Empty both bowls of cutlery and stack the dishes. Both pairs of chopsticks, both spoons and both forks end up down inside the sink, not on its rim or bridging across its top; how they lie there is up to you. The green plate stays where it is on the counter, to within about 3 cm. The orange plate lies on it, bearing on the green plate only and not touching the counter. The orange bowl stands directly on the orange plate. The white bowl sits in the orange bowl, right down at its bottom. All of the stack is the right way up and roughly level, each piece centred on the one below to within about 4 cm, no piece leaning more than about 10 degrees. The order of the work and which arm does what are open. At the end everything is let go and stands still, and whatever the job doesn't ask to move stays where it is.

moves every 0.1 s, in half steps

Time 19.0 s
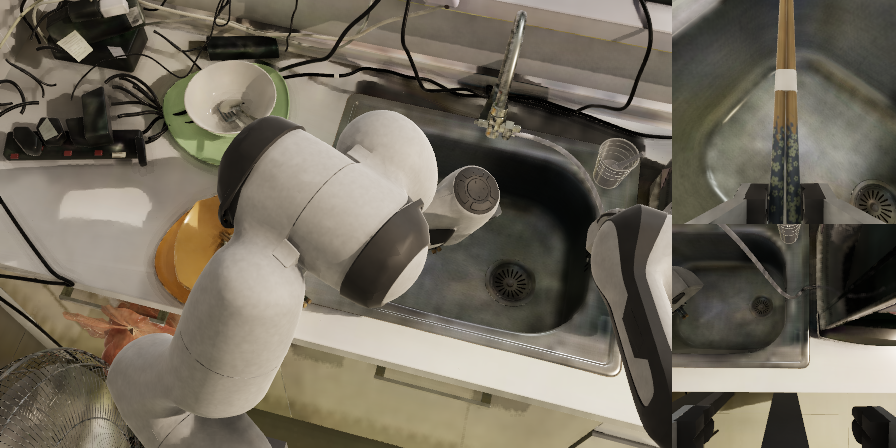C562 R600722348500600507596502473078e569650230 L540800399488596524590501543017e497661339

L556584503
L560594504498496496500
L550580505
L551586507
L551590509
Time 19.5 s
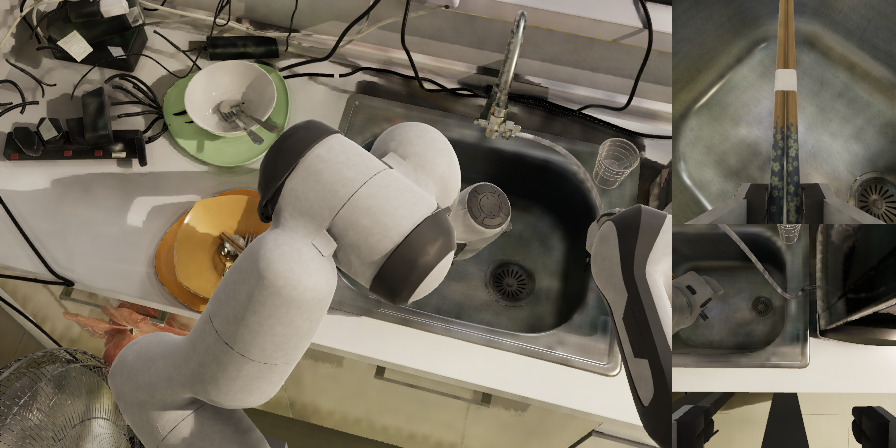C562 R600722348500600507596502473078e569650230 L546812398488597522590501544017e505671343

L555596511500496498500
L549582511
L547588513
L547592515
L549600515
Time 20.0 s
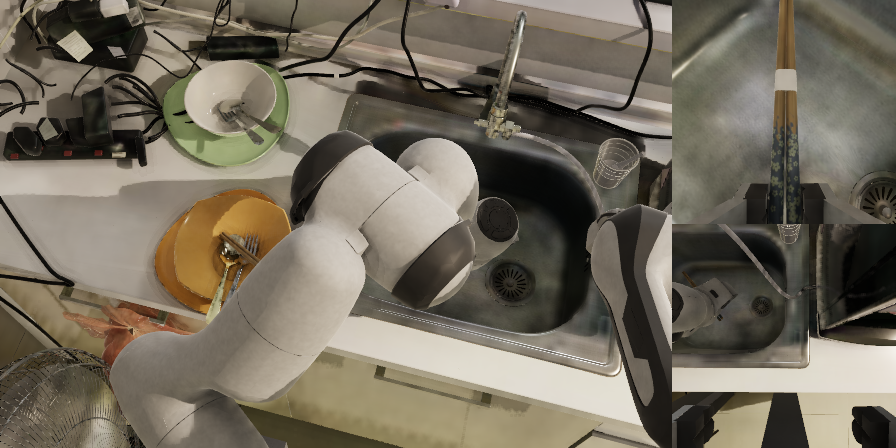C562 R600722348500600507596502473078e569650230 L552826399488597521590501544017e512683347

L543586513
L541586514
L539580514
L537574516
L535568514
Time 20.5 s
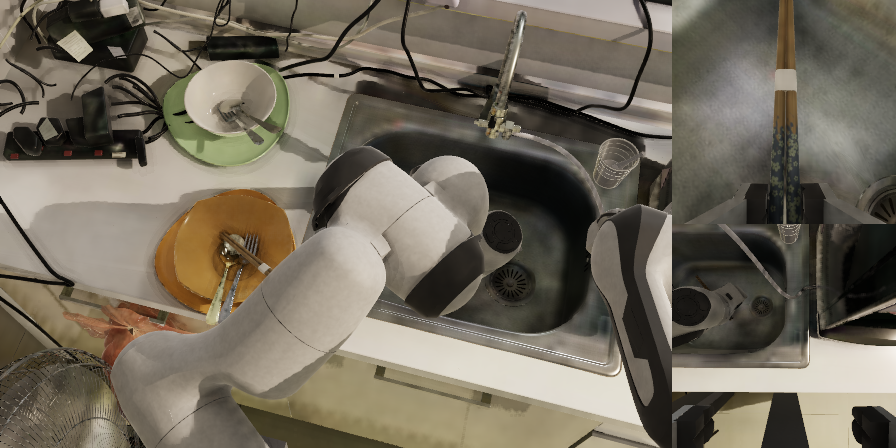C562 R600722348500600507596502473078e569650230 L556838400488597521590502544017e517694350

L533560512
L531552510
L527542508
L524536507
L522532507
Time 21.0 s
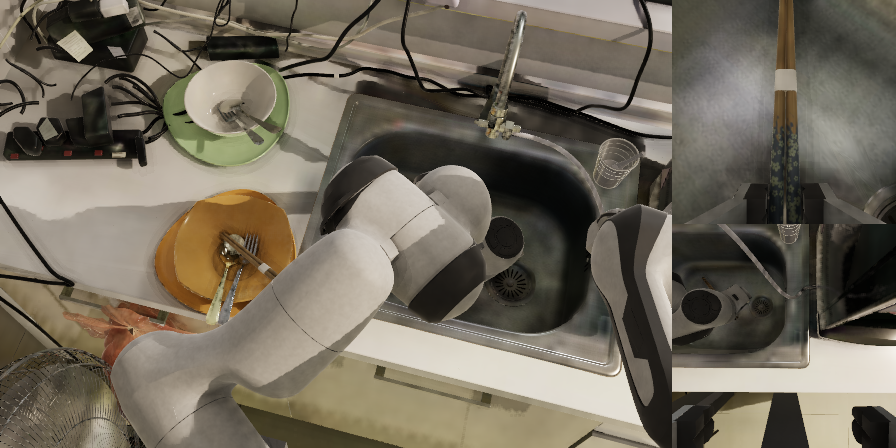C562 R600722348500600507596502473078e569650230 L558845401488597521590501544017e519701351

L520532507
L520534507
L520534505
L518530505502498498517
L518524503502498498517
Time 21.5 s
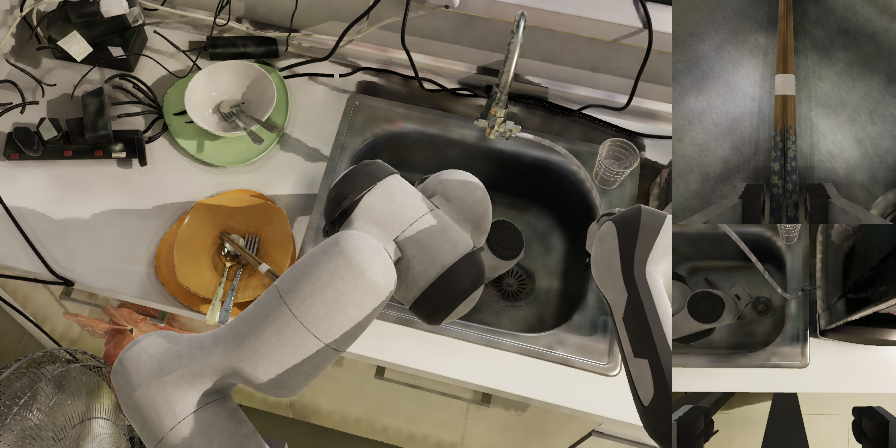C562 R600722348500600507596502473078e569650230 L559848402488597521590501544028e520704351

L516518503502498498512
L516516503
L514514503
L514514501
L512516501
L512516501
L512516501
L512516501
L512514501
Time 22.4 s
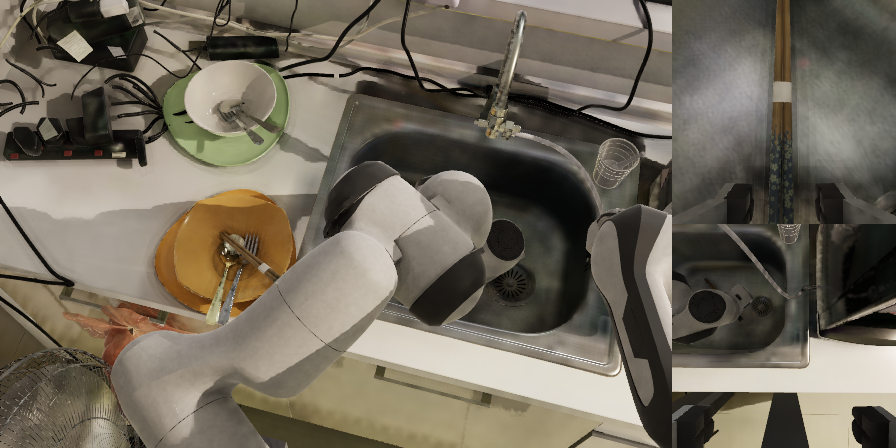C562 R600722348500600507596502473078e569650230 L560848402489597521589501545034e520705351

L512514501
L510510501
L506508502
L504504504
L504502504
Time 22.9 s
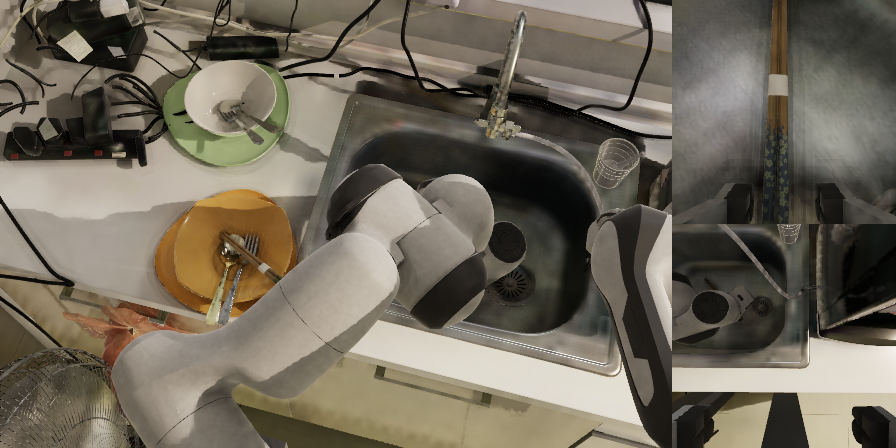C562 R600722348500600507596502473078e569650230 L561850402489597521589501545034e520706351

L504502504
L502502504
L502504502
L502504502
L502504502
L502502502
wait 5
L474464498
L449426493
L423390485
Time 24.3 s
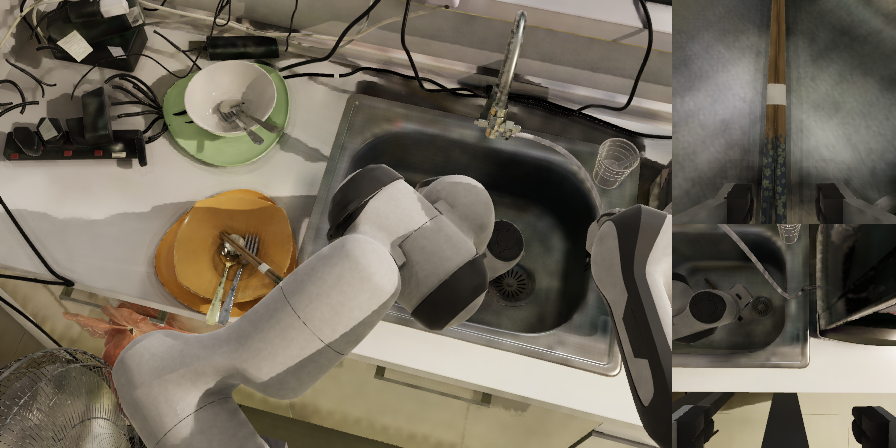C562 R600722348500600507596502473078e569650230 L559848403490597523589499545034e520704350

L404358474
L420376469
L420368461494502502500
L417366455492504502500
L411356455488504501500
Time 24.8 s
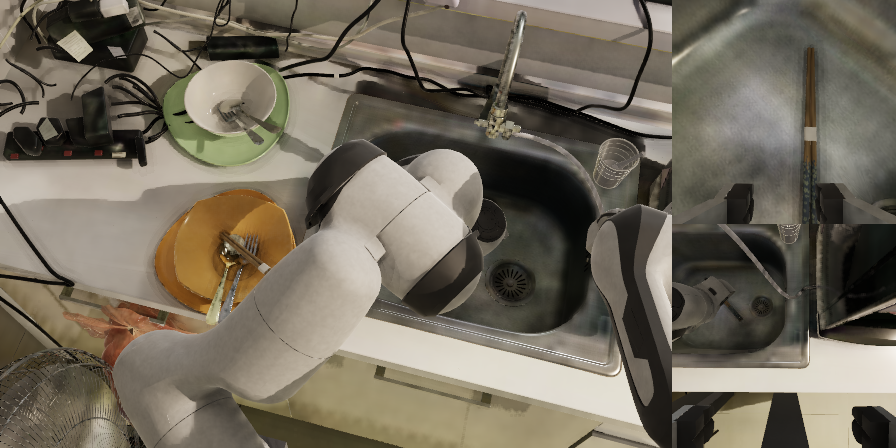C562 R600722348500600507596502473078e569650230 L548828403490597523588498548034e514686347

L426386460488504501500
L422378463486504499500
L420370461482502499500
L417356459478500499500
L434382462482502499500
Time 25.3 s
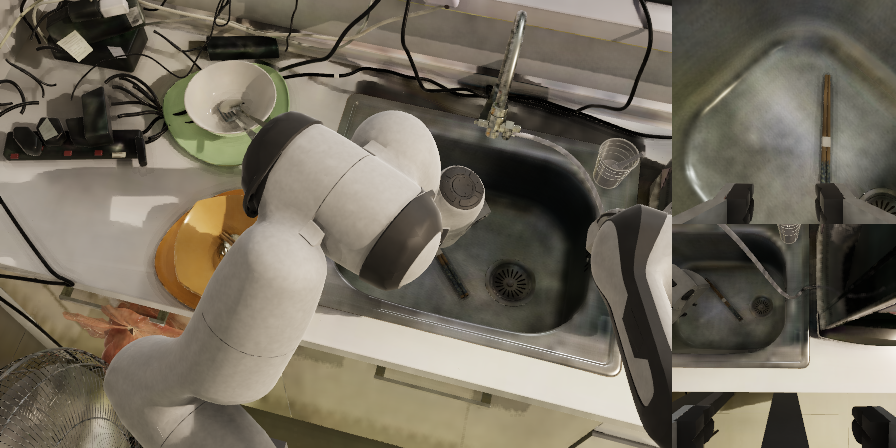C562 R600722348500600507596502473078e569650230 L538809402492598516586499550034e499668345

L434372462480502497500
L431368460478500497500
L424358462474500496500
L414348473472500496500
L426382474480502497500
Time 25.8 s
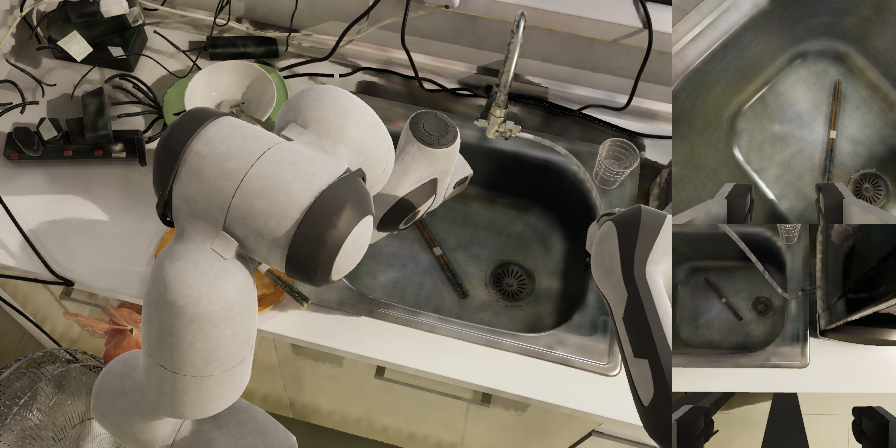C562 R600722348500600507596502473078e569650230 L529787402496600501584503554034e481653338

L417392489480502497500
L410402497476500495500
L406420510474500496500
L405432526476500495500
L414442535478500495500
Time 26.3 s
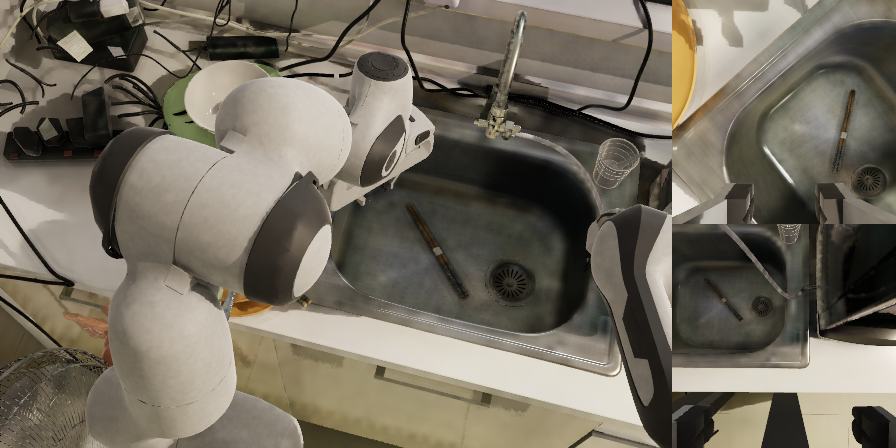C562 R600722348500600507596502473078e569650230 L514772406501599488581506558034e472647331

L441460522484502497500
L446472527484502497500
L444480531484502497500
L434484542480502495500
L446492535484502497500
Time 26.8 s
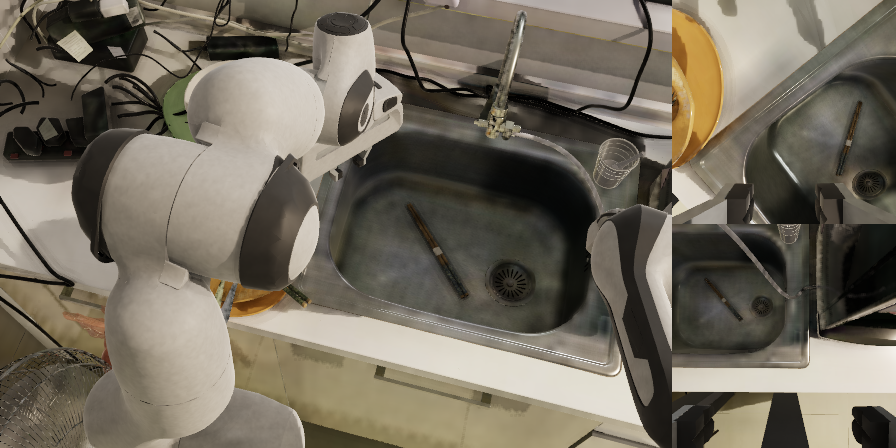C562 R600722348500600507596502473078e569650230 L503767414504598480580509560034e468648333

L444498543482502495500
L445500545482502495500
L437498554480502493500
L450498541484502495500
L447498545482502495500
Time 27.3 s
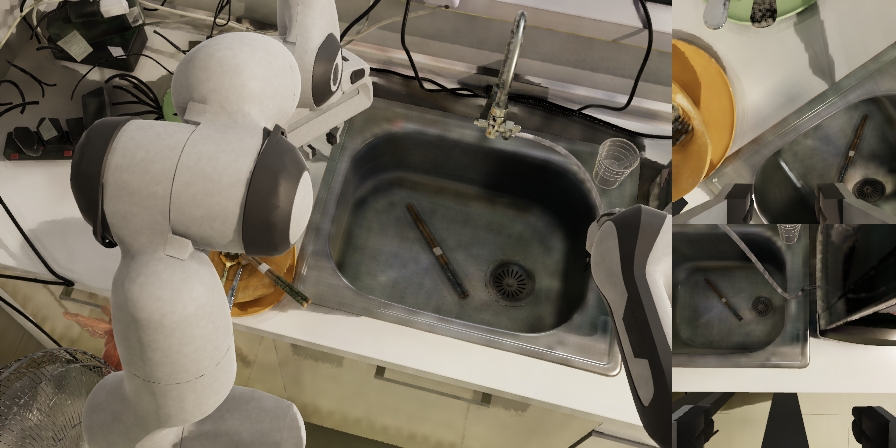C562 R600722348500600507596502473078e569650230 L493767424507596473578512561034e466651341

L445496547480502493500
L439494556480502493500
L450494543484502493500
L447498547484502493500
L445498547482502493500
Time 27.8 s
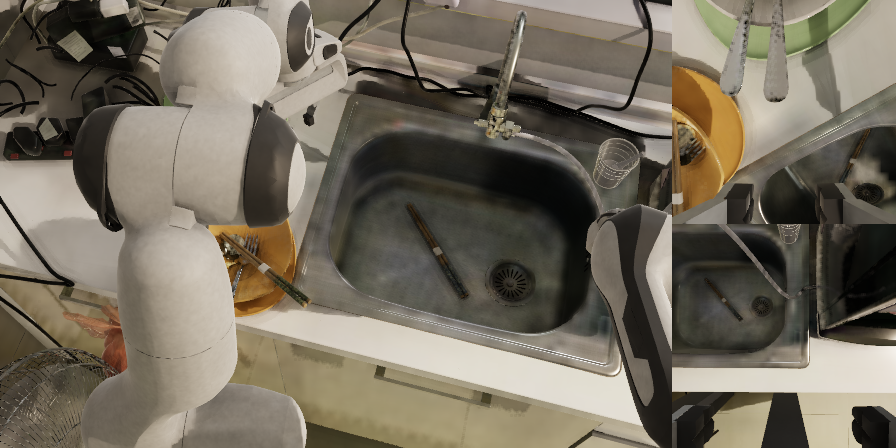C562 R600722348500600507596502473078e569650230 L483767434510593465577515562034e464657349

L443496549482502493500
L449496545484502493500
L458506537486502493500
L468514528488502493500
L473516520488504495500
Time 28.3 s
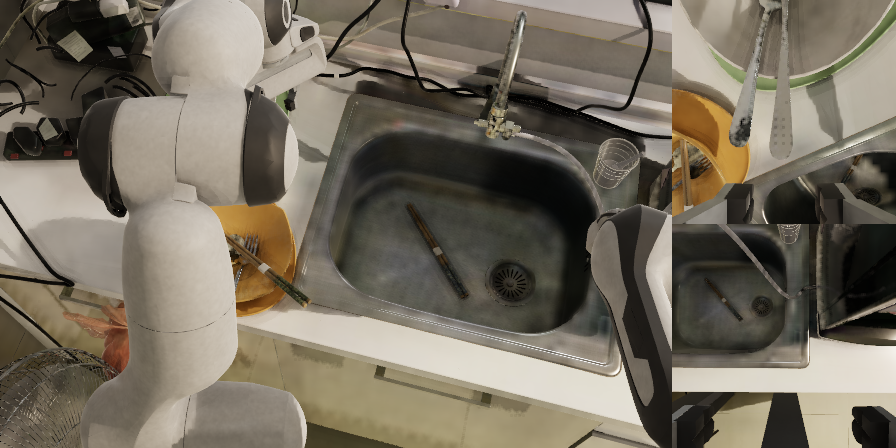C562 R600722348500600507596502473078e569650230 L476769442512591460576517563034e462664357

L477514513490504495500
L479508511490504495500
L478502507492504494500
L478500507492504494500
L478498505494504494500
